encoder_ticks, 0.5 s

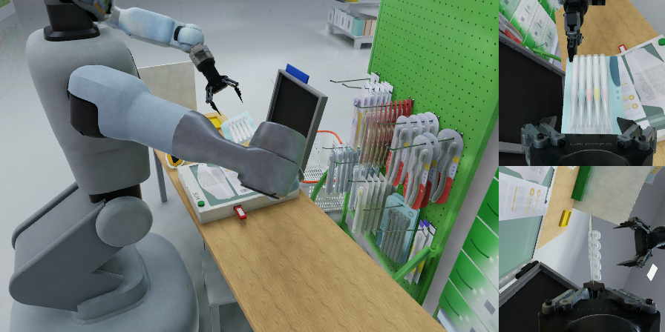R joints 19 41 -90 95 -45 2 39, 469 37 656, 28 96 -8, -34 18 93, 2. L joints 119 13 -78 -104 -33 -14 47, 452 206 689, 23 -67 -71, -87 19 -46, 89. Camera -36 -909 1229, 38 75 -54, 89 -45 0
2261,2515,1025,3134,1531,2075,2490,2,3407,2199,1166,860,1670,1893,2579,89

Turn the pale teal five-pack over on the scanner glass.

2273,2524,1023,3125,1489,2053,2494,0,3425,2210,1173,854,1678,1893,2551,90
